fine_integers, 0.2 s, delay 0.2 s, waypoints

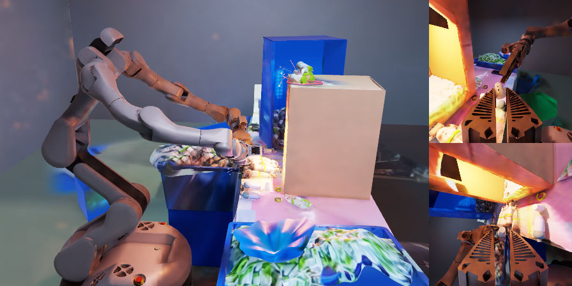R 618 8 166, 22 88 -43, 7 -45 -89, 42. L 610 70 144, 26 -92 -29, -95 -29 8, 29. Camera 637 -1707 850, -10 93 -34, 99 10 0
61751,824,16554,-20241,716,-2659,4170,61049,7025,14369,16811,-11700,11749,2934

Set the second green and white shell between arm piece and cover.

61458,869,16124,-20306,665,-2587,4358,61126,6509,14571,16754,-11672,11810,2520
